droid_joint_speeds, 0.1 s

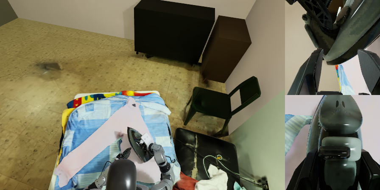R joints -43 -27 1 -33 12 87 41, 319 -79 150, 56 55 -62, 67 -74 -4, 38. L joints -14 39 -38 -40 64 13 -26, 261 1 149, 73 -64 -24, -18 15 -97, 46. Camera -48 -45 1107, 63 -4 -78, -3 -100 3

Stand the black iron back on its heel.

[0.16, 0.34, -0.35, -0.08, -0.03, -0.48, -0.03, 1.00, 0.00, 0.00, 0.00, 0.00, 0.00, 0.00, 0.00, 0.43]
